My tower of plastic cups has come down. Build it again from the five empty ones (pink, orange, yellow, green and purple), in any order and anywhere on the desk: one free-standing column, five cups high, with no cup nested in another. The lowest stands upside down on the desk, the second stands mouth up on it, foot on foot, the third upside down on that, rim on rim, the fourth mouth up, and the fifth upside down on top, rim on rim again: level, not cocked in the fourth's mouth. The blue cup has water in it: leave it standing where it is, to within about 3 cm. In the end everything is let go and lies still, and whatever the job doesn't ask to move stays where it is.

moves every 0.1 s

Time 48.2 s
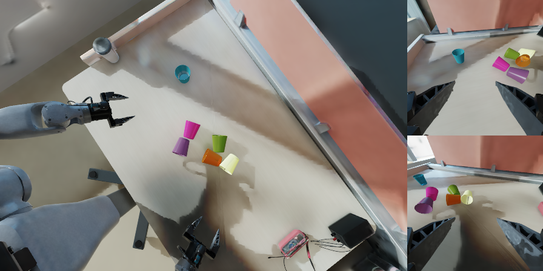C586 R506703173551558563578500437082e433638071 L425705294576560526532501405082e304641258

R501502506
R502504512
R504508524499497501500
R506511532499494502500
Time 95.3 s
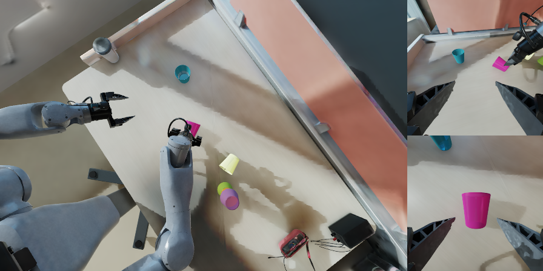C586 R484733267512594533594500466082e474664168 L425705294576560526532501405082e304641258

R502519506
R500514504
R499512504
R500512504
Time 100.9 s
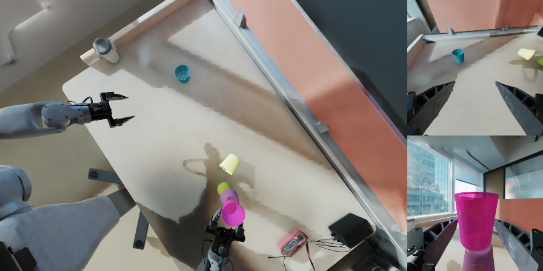C586 R524674195528480594596500471063e463643087 L425705294576560526532501405082e304641258

R503504505
R504500505
R505498504
R504498504
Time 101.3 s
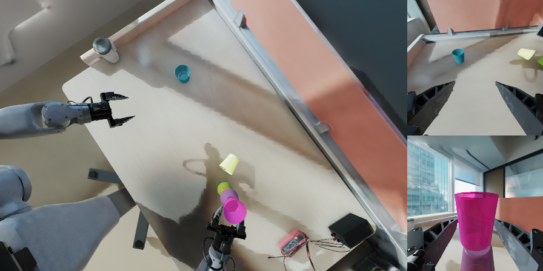C586 R526675197528481594596500471063e464646088 L425705294576560526532501405082e304641258

R504499504
R504499504
R503499503
R501498501
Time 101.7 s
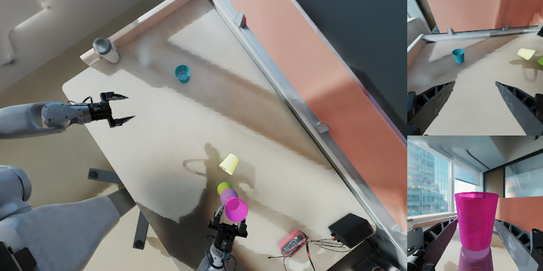C586 R527675198528480594596500471063e464647089 L425705294576560526532501405082e304641258

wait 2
R500501500
R500503500
R500503500
R499503500501500499500
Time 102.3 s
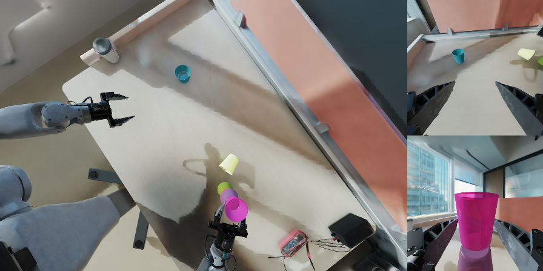C586 R527676198528480594596500471063e464648089 L425705294576560526532501405082e304641258

R499505500
R499506500
R499504500
R499503500
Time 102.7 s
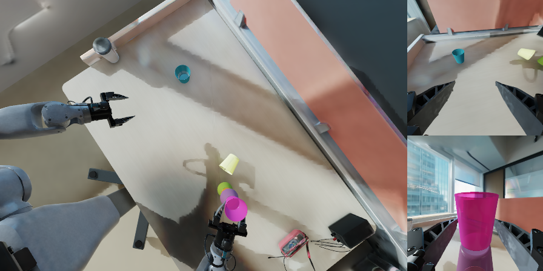C586 R527677198528479594596499471063e464649090 L425705294576560526532501405082e304641258

R499503500
R499503500499499500521
R500502500500500500521
R501500500500500500513
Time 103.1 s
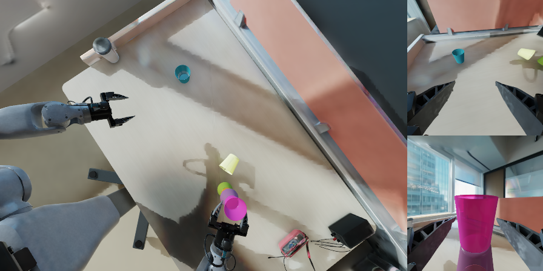C586 R527677198528479594596499472082e464649090 L425705294576560526532501405082e304641258

hold
hold
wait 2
R498500494
R497499487
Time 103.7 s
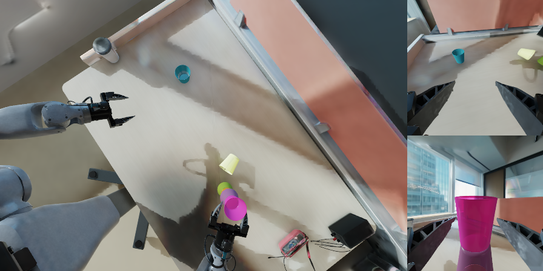C586 R526677197527479594596499472082e464648089 L425705294576560526532501405082e304641258

R489503478497501501500
R482507473495501501500
R476514475492502502500
R473519480490504503500
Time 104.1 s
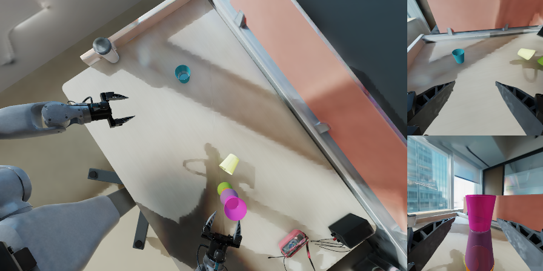C586 R519680188531486594595499469082e461637084 L425705294576560526532501405082e304641258

R476515486491502502500
R476517495490502503500
R474521502487504503500
R474519503489503503500
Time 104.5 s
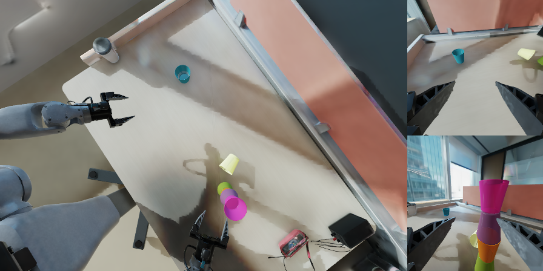C586 R510688186536502593593497464082e460628083 L425705294576560526532501405082e304641258

R478519508489504503500
R478523514486505503500
R481515513490503503500
R484515516491504503500
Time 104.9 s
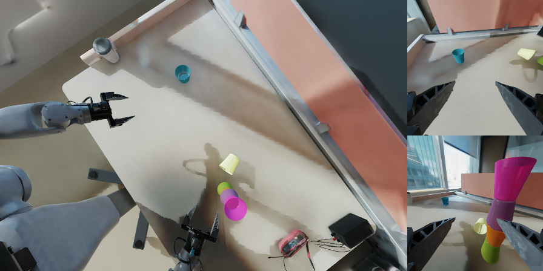C586 R503696191542520589591494458082e460627082 L425705294576560526532501405082e304641258

R486520521487505503500
R486511521492503502500
R491509523492503502500
R493517527487505503500
